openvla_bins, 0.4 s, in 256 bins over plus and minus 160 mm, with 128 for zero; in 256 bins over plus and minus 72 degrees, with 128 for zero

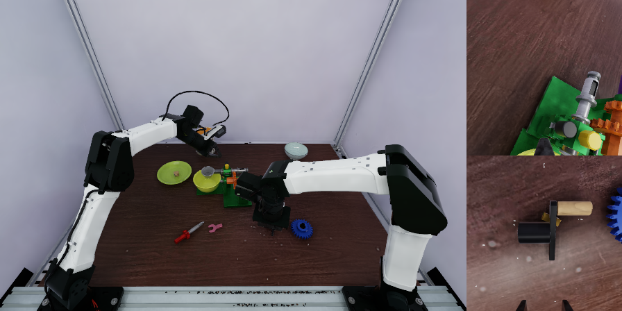R 120 226 653, 10 67 73, 95 15 -27, 26. L -58 -2 834, 68 45 57, 49 30 -82, 0. Camera 665, 1 -77 -63

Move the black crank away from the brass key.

128 128 128 128 128 128 70 128 128 128 128 128 128 0
